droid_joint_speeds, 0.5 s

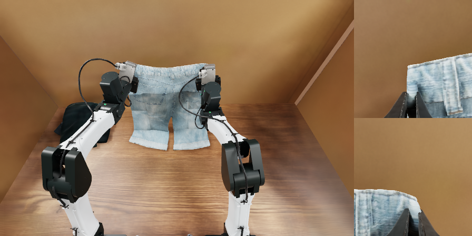R joints 9 116 89 41 14 -12, 609 -189 386, 97 -8 24, -12 -98 15, 9. L joints -10 112 97 14 -3 19, 605 152 384, 99 -13 -1, -13 -94 -32, 9. Camera -41 -67 838, 64 2 -77, 1 -100 -3

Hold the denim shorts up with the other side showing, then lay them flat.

[-0.01, 0.05, 0.04, 0.04, -0.01, 0.02, 1.00, 0.00, 0.04, 0.02, 0.06, 0.01, 0.00, 1.00]
